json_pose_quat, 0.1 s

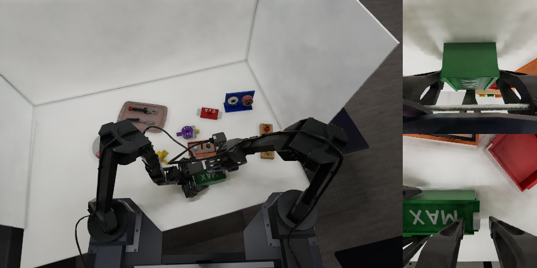R 183 -93 52, -1 -1 -100, 20 -98 1, 31. L 167 -7 30, 15 -73 -67, 98 19 1, 67. Camera -118 6 942, 47 -2 -88, -5 -100 -1
{"right": {"position": [0.183, -0.093, 0.052], "rotation": [0.003, 0.995, 0.099, -0.004], "gripper": 0.031}, "left": {"position": [0.167, -0.007, 0.030], "rotation": [0.316, 0.583, 0.704, -0.255], "gripper": 0.067}}

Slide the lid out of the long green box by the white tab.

{"right": {"position": [0.183, -0.094, 0.052], "gripper": 0.026}, "left": {"position": [0.167, -0.007, 0.029], "rotation": [0.316, 0.584, 0.703, -0.255], "gripper": 0.066}}
